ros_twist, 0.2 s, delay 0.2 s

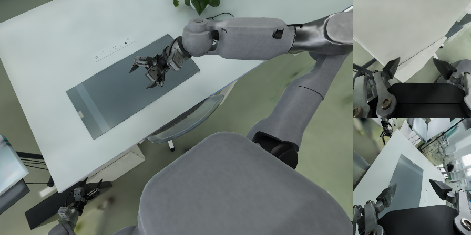R 480 -57 291, 33 66 -68, 69 32 65, 88. L 342 423 -156, 59 -55 -59, -63 -77 9, 87. Camera 96 19 915, 26 -17 -95, -56 -83 0

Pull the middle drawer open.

right_twist: {linear: {x: 0.000, y: 0.000, z: 0.000}, angular: {x: 0.00, y: 0.00, z: 0.00}}
right_gripper: {position: 0.088}
left_twist: {linear: {x: -0.034, y: 0.094, z: -0.025}, angular: {x: 0.07, y: 0.07, z: -0.15}}
left_gripper: {position: 0.088}
